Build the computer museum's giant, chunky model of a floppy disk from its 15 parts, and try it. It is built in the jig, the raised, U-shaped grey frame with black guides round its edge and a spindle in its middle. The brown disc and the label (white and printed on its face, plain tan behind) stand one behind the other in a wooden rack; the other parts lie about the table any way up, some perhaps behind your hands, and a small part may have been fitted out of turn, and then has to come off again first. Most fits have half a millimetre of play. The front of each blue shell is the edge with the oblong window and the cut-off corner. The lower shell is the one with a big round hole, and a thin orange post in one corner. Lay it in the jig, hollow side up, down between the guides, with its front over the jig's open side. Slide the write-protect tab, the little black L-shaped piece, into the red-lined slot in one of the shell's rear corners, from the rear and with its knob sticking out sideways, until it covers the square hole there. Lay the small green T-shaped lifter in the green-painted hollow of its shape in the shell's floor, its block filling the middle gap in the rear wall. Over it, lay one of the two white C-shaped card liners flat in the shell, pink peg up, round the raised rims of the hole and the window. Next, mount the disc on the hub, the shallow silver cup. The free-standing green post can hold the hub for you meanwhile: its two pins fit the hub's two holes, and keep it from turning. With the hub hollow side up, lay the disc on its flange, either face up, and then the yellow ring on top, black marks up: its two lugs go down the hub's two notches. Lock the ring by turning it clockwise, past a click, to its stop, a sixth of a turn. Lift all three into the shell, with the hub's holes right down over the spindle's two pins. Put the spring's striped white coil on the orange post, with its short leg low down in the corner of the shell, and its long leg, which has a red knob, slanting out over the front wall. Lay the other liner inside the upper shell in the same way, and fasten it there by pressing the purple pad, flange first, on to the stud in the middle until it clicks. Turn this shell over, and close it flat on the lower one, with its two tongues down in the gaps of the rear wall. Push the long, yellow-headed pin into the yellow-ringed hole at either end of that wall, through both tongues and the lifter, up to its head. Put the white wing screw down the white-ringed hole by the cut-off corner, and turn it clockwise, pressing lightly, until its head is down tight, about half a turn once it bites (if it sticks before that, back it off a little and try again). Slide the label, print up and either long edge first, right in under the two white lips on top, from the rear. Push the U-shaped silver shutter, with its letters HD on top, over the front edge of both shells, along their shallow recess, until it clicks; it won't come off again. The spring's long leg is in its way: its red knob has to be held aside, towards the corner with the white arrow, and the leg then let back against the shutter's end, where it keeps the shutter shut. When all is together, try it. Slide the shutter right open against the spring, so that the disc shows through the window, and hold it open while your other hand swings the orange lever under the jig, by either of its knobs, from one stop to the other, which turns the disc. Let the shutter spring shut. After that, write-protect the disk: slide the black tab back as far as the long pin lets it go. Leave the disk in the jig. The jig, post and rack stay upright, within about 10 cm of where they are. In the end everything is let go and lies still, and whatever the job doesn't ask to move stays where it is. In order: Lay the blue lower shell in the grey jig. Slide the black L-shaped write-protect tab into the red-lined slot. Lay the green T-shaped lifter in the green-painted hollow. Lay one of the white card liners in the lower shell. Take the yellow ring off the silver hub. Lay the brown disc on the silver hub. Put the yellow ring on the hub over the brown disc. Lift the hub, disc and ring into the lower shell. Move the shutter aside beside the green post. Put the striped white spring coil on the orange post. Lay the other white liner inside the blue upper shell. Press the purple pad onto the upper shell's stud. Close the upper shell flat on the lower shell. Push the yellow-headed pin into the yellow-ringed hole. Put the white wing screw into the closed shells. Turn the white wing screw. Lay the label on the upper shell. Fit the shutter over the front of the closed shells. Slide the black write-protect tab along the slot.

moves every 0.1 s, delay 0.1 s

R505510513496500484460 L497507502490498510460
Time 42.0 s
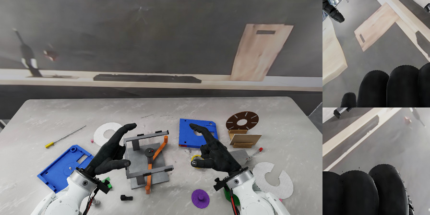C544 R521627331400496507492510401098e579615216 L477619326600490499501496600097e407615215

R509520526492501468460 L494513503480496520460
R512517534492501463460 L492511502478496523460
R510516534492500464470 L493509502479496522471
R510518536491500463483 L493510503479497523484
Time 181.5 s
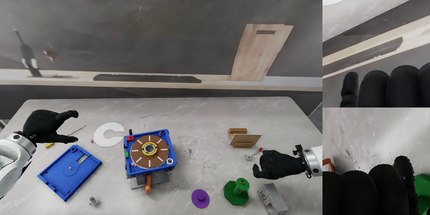C544 R593656339511594532598495480033e612579246 L416622350536585538484465592069e367557237

R503524545503525504500
R507532527501519503500
R507522511500511502500
R503507503500504501500
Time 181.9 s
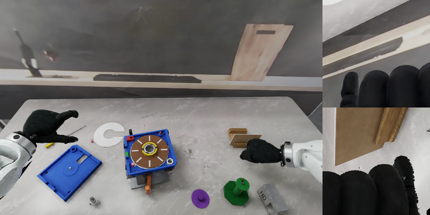C544 R594666351515594530589500454033e607587251 L416622350536585538484465592069e367557237

R502500501
hold
hold
R501508500
R501515500
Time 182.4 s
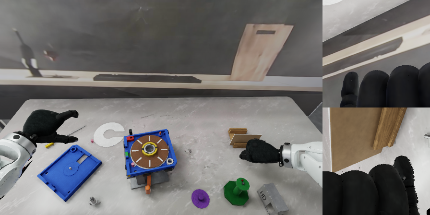C544 R594667352516594530588500453033e605589252 L416622350536585538484465592069e367557237

R499515500
R500512501
R500509501
R500509500
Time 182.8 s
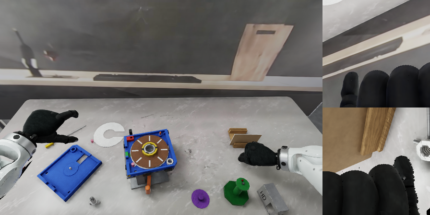C544 R594672352516594530588500453033e603591254 L416622350536585538484465592069e367557237

R499507501
R499506501
R499504500501500500493
R499504499501500500493
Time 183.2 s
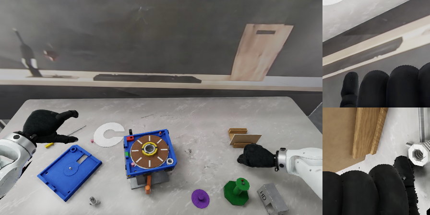C544 R594675352516594531588500453031e602592255 L416622350536585538484465592069e367557237

R499504498500500500491
R498504498500500500495
R499502499500500500486
R498501499500500500489
